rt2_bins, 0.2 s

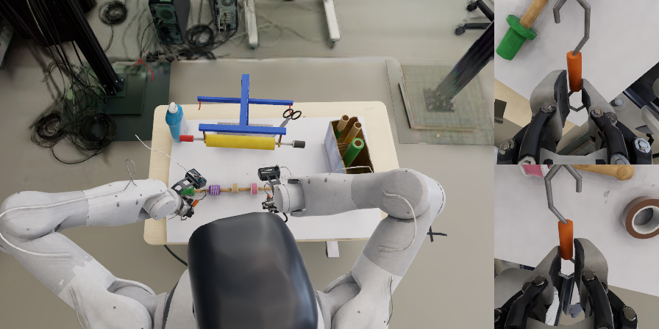R 342 -100 76, 20 19 -96, 20 -97 -15, 13. L 338 177 75, 17 -27 -95, -70 -71 8, 12. Camera 8 -3 1213, 40 -1 -92, -2 -100 1

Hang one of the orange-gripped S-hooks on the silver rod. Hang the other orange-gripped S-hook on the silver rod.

0 137 122 145 150 97 145 255 142 120 144 92 103 114 255
